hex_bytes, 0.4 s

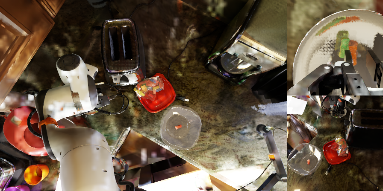R -237 961 98, -4 96 -28, -91 -15 -38, 25. Camera 996, 0 99 14, 100 0 0

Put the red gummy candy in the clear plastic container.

81080E77E800801802B7A
